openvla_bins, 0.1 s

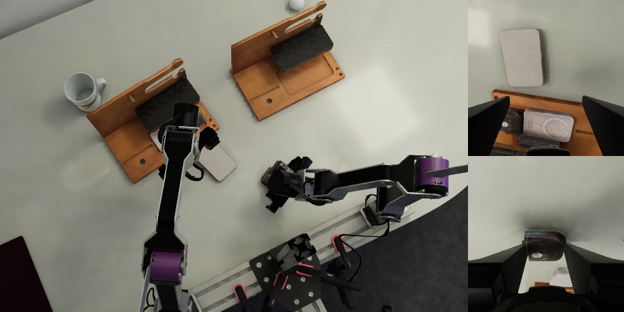R 106 65 1418, -41 -8 91, -60 77 -20, 48. L -103 5 1342, 4 11 99, -75 66 -4, 83. Camera 1407, 0 -25 -97

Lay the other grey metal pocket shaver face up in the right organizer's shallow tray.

131 126 120 128 130 127 10 139 128 139 120 124 123 242
